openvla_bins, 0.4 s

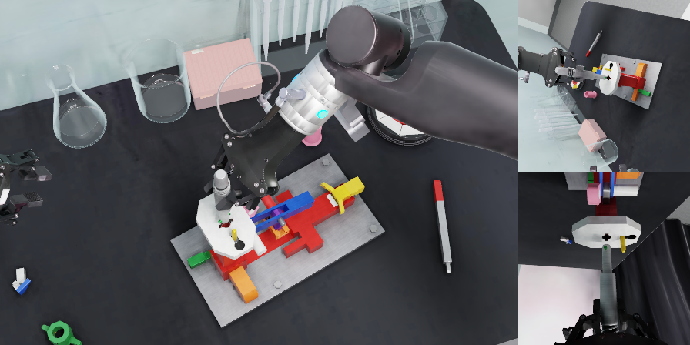R -43 23 903, -61 63 47, 51 78 -37, 20. L -254 16 849, 63 -7 77, -42 81 42, 28. Camera 1089, 0 -44 -90

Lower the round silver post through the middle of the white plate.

127 129 128 128 128 127 0 128 128 128 128 128 128 101
